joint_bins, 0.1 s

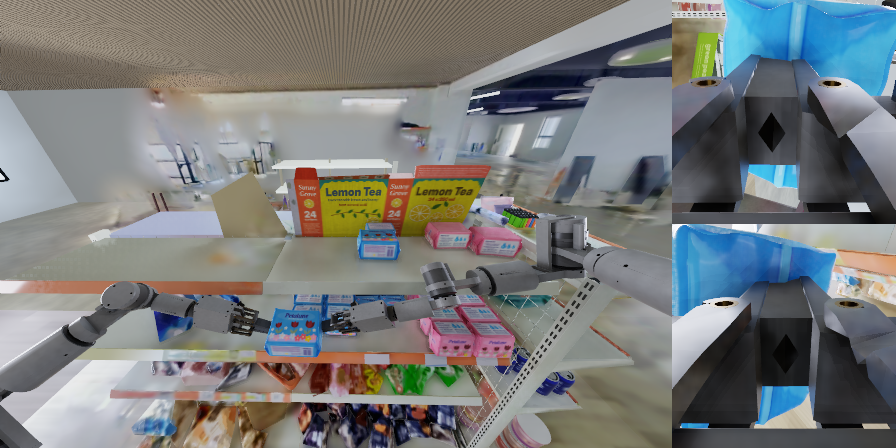R joints -20 57 5 -108 41 21 106, 469 48 256, 14 88 -45, 25 -47 -85, 0. L joints 76 58 -81 -109 -97 63 -36, 461 207 262, 1 -93 -36, -2 -36 93, 0. Torso joints 138. Base. Camera 96 -1 779, 90 2 -44, 1 -100 -1

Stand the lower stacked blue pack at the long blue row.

121 128 132 128 119 128 127 0 130 130 128 129 130 127 134 0 128 128 128 128
